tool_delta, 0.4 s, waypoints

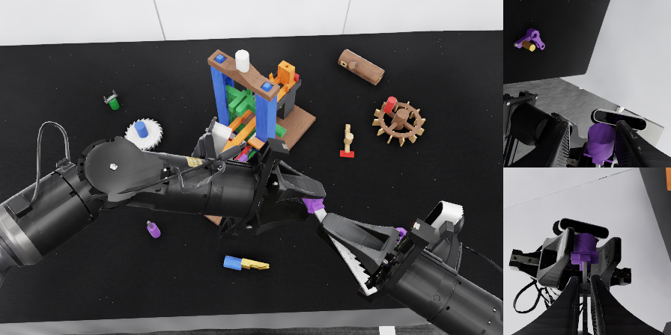R 82 442 156, -82 -3 57, -18 96 -20, 7. L 51 449 195, 89 46 7, 41 -85 32, 33. Camera 704, -2 88 47, 100 2 0

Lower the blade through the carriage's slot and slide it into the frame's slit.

R500500500500500500493 L497506499499500501499
